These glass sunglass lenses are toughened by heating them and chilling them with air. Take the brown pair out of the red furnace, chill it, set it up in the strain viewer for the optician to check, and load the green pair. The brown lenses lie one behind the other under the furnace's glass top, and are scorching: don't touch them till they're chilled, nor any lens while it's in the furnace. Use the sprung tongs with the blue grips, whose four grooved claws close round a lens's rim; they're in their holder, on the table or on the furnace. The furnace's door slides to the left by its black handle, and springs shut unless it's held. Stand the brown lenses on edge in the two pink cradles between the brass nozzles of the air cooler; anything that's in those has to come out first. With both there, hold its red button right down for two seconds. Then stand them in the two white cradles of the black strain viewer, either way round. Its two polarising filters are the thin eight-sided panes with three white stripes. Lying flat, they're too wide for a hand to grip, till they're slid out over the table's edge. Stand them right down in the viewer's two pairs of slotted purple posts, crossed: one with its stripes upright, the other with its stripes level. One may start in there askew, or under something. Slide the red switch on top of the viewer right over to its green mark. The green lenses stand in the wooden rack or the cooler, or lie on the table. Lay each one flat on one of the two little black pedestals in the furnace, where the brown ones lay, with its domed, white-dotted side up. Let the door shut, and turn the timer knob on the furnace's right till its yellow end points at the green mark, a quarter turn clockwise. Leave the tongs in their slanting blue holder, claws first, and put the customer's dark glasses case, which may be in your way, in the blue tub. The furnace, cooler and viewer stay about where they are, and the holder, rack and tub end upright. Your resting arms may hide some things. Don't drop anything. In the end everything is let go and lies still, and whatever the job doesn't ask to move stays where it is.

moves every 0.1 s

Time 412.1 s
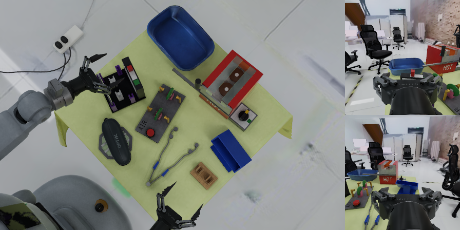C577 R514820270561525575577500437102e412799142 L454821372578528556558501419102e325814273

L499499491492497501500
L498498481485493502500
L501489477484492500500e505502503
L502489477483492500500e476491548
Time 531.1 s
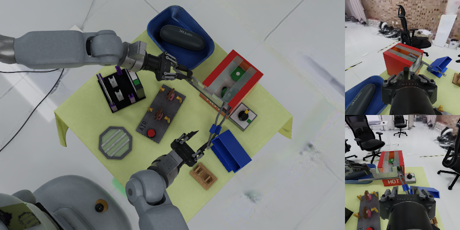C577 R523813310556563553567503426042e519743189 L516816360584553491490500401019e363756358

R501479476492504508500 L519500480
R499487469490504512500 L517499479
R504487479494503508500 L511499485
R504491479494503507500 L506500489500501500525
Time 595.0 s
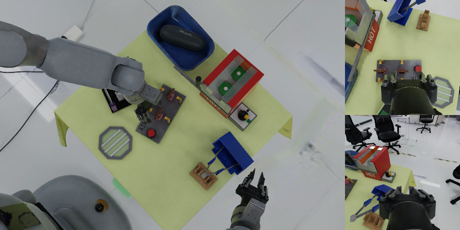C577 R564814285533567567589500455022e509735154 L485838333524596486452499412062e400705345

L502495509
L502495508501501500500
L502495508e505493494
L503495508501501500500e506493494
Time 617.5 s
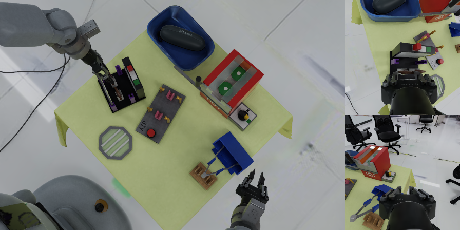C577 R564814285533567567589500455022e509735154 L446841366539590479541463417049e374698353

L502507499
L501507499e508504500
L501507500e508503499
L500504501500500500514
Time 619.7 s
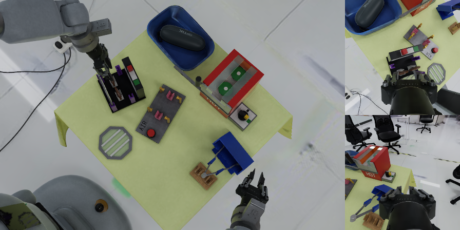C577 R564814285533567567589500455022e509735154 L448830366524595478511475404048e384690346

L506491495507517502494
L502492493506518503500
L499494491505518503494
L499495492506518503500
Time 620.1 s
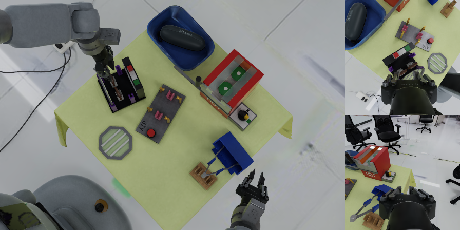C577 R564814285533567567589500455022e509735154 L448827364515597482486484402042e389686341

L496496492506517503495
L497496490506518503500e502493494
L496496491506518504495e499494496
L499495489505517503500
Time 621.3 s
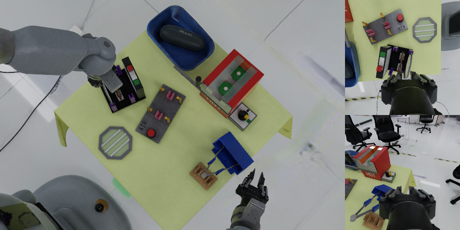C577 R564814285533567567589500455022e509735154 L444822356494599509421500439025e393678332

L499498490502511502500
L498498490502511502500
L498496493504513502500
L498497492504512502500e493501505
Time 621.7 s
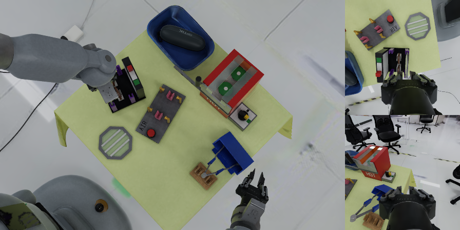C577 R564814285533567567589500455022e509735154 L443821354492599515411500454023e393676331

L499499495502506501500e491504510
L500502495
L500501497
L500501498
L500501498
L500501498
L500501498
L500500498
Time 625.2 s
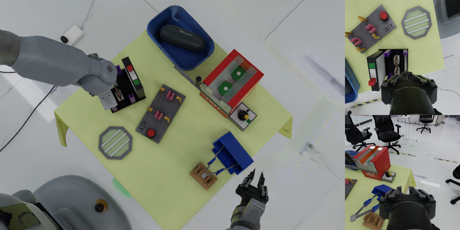C577 R564814285533567567589500455022e509735154 L441831353492598516410500456005e391686339

L501471501
L500472500
L499474502495500498496
L499475502491501496496
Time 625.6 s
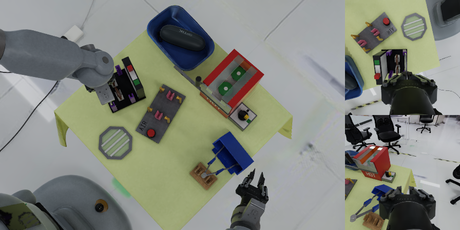C577 R564814285533567567589500455022e509735154 L442820353494599511410499457005e384680338

L497482509488500493496e459502518
L496488509485499492496e456511523
L495493509483498492496
L497494509484499492496
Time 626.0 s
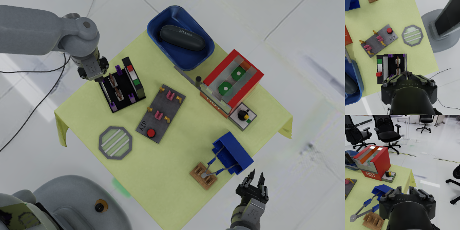C577 R564814285533567567589500455022e509735154 L440815355505599489410500457005e369684346

L496498510484499492496
L496501510483499492496
L496504510484499492496
L497505510487499493496
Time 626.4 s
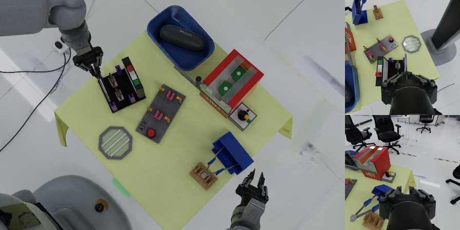C577 R564814285533567567589500455022e509735154 L439816358516593466410499457005e360694353

L498504508490499495496
L498504507491499495496
L498504506491500495496e491524510
L497506506490500496496
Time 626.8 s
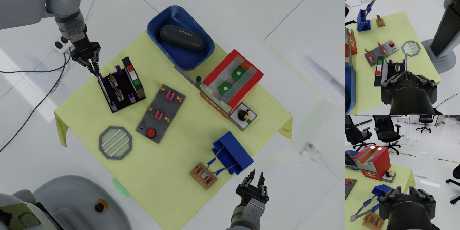C577 R564814285533567567589500455022e509735154 L438818360521586453410499457005e357702356

L499504505492499496496
L499502505497499498496
L499500502
L501499499
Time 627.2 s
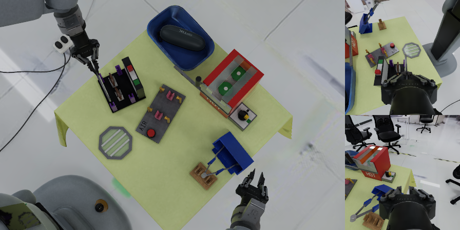C577 R564814285533567567589500455022e509735154 L438819361524583449410499457005e357706358

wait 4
L500503499
L500506499
L500507499
L501507500
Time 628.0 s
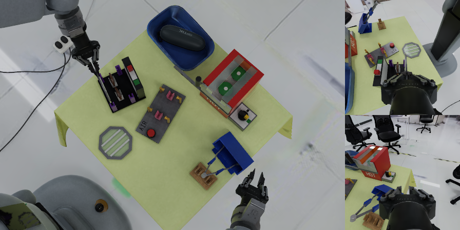C577 R564814285533567567589500455022e509735154 L438821360524583449410499457005e358707358

L501508500
L501508500
L500506500
L500506500
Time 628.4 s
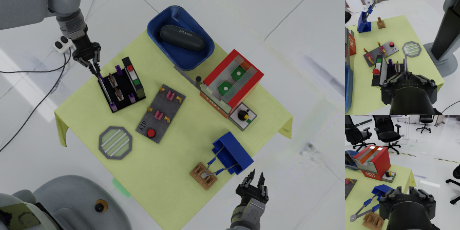C577 R564814285533567567589500455022e509735154 L438823360524583449410499457005e359708358

L500507500
L500508500
L500507501
L500507501
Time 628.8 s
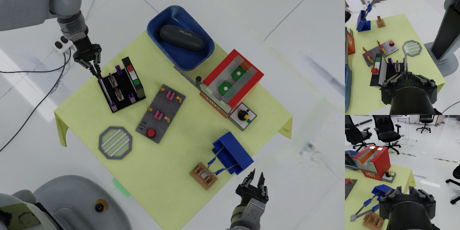C577 R564814285533567567589500455022e509735154 L438826360524583449410499457005e360710359

L500508500
L500507500
L500506500
L500507501
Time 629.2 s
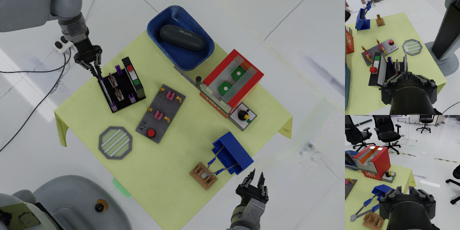C577 R564814285533567567589500455022e509735154 L438829360524583449410499457005e361711359

L500508501e498508502
L500508501e497508502
L500507501
L500507501
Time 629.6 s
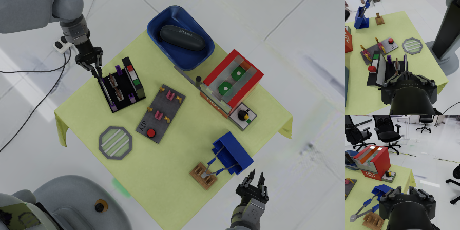C577 R564814285533567567589500455022e509735154 L438832360524583449410499457005e361714360

L499506501
L500503501500500500514
L500501500500500500510
L500500500500500500507
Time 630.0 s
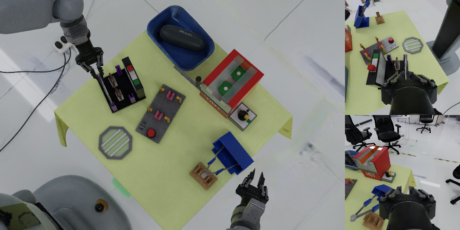C577 R564814285533567567589500455022e509735154 L438833360524583449410499457013e361714360

hold
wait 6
L496489507
L493478514
L498478510505504498505
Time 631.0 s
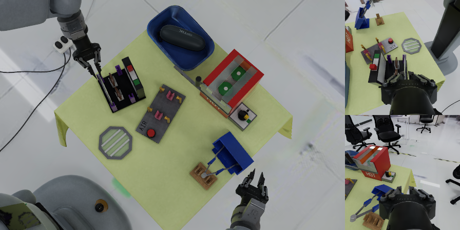C577 R564814285533567567589500455022e509735154 L437828363523583450409500458014e360712359

L503484499508510498505
L507491483509514498510
L509498479510515498508e500489497
L508500475509515498511e501492497
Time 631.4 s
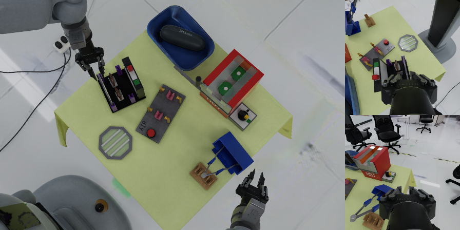C577 R564814285533567567589500455022e509735154 L439826359516589458403507477024e360706358

L511499475509515497508
L510499476510515498511
L510500475510516498508
L510503476510516498511
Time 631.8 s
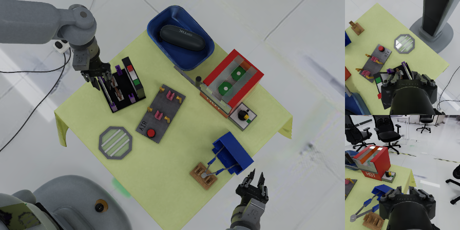C577 R564814285533567567589500455022e509735154 L443826350511594469401512500037e363702356

L510504476510515498507
L509507476510515498511e512495497
L509508476510515498508e513498497
L509513475510515498511
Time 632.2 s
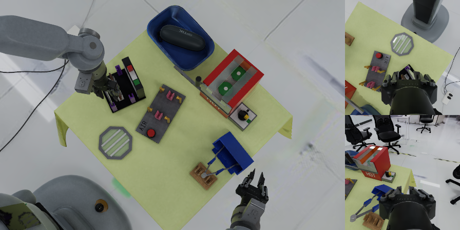C577 R564814285533567567589500455022e509735154 L447829343509598483404513523049e369699354

L509516474510516498508
L508520474509516499511
L508523475509515499508
L508525477510515498511
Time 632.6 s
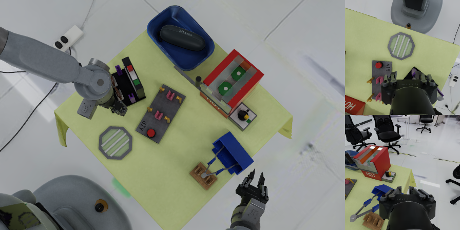C577 R564814285533567567589500455022e509735154 L452838334510599496412511546061e380699352

L507525476510516498507
L503515484505509500505
L502513486504507500508e515509497
L506514490507509499507e518510496
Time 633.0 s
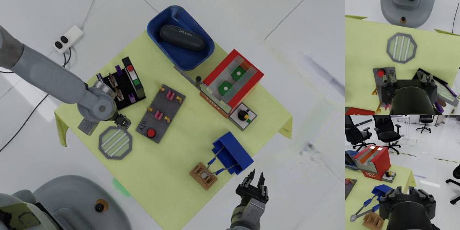C577 R564814285533567567589500455022e509735154 L454844328512599505420506559070e389702349

L504516483506510499505
L502509490503505499500
L502508493502504500507
L503508494503505500506
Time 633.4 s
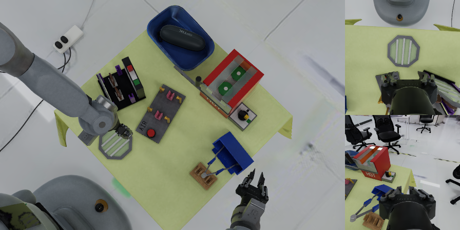C577 R564814285533567567589500455022e509735154 L456848324513599509426504567077e395705347

L502508493503505500500
L501507495503503499500
L501507495503503499500e503511502
L500507495502504500500e502513503
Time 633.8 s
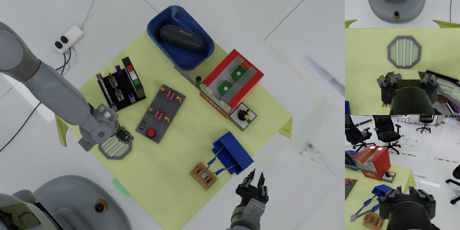C577 R564814285533567567589500455022e509735154 L457851322515598513430501571079e399707346

L502506494501503500500
L502505496502502500500
L502503497
Le498505503
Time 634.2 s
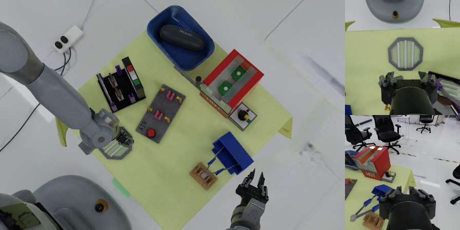C577 R564814285533567567589500455022e509735154 L457853321515598514432500573079e400709346

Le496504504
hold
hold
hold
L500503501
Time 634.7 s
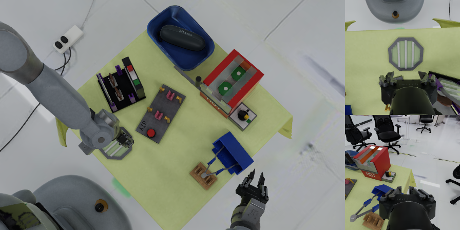C577 R564814285533567567589500455022e509735154 L457853320515598514432500573079e400711347

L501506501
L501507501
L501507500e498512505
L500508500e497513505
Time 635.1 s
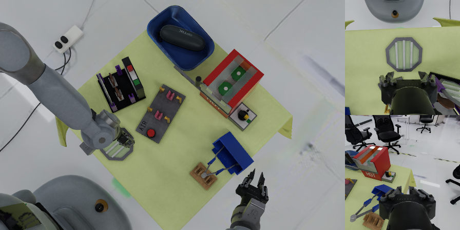C577 R564814285533567567589500455022e509735154 L457856321515598514432500573079e400714348

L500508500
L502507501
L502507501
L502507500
